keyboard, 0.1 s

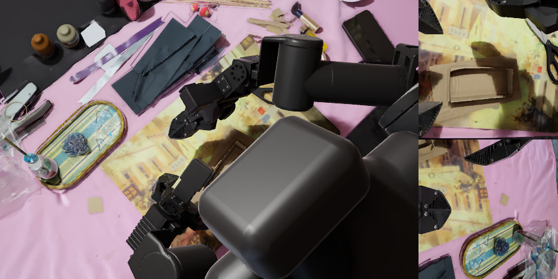R -75 1097 239, -61 71 -34, -49 0 87, 0. L -31 1109 105, 26 91 34, 80 0 -60, 94. Camera 1204, 0 98 20, 100 0 0

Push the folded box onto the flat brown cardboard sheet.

esc
